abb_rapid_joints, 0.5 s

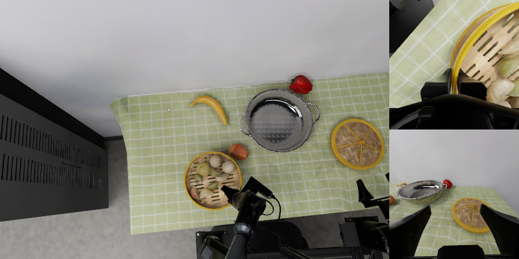R joints 6 0 2 -3 15 5, 184 -274 171, 97 12 -23, 13 -99 3, 100. L joints -33 72 -35 5 54 4, 162 204 83, 6 6 -100, 67 74 8, 8. Camera 179 356 1058, 26 -3 -97, -9 -100 0
T_ROB_R: MoveAbsJ [5.7,-0.1,1.7,-2.7,14.8,5.2], vmax, fine, tool0;
T_ROB_R: g_MoveTo 99.8;
T_ROB_L: MoveAbsJ [-33.2,72.3,-35.0,4.9,54.5,4.1], vmax, fine, tool0;
T_ROB_L: g_MoveTo 7.8;

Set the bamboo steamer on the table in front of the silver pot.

T_ROB_L: MoveAbsJ [-58.4,71.7,-33.2,6.2,55.8,-9.7], vmax, fine, tool0;
T_ROB_L: g_MoveTo 0.0;
